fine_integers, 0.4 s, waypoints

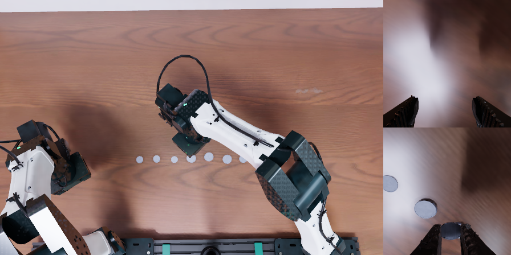R 283 47 56, 0 1 -100, 72 -69 -1, 18. L 185 363 56, -1 -1 -100, 52 -85 0, 38. Camera 30 25 906, 33 4 -94, 0 -100 -4
28284,4749,5648,-28818,-12223,-73,1786,18511,36295,5609,30223,8473,-216,3842

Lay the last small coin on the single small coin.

25741,11310,5427,-27742,-14446,-409,308,18475,36262,5604,30192,8369,-170,3948
